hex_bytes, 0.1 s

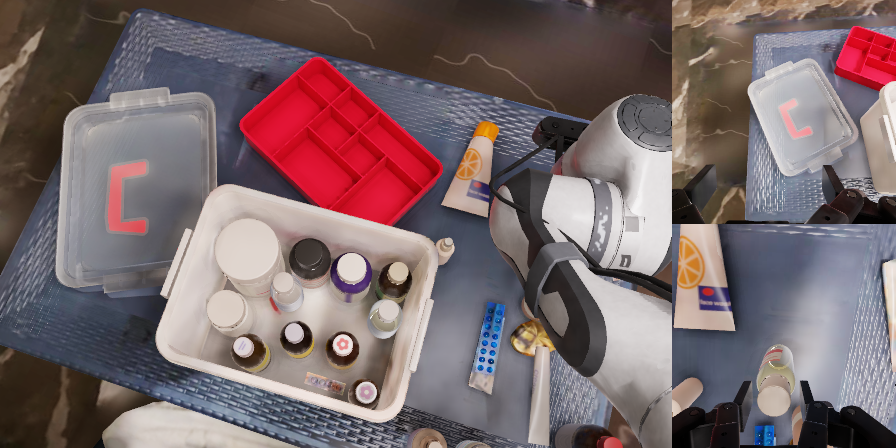R 301 891 273, 0 100 0, 98 0 -22, 43. L -450 603 203, 16 86 48, 94 1 -34, 88. Camera 999, 0 95 30, 100 0 0

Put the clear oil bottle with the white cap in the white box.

800800800800800800816800800800800800800000
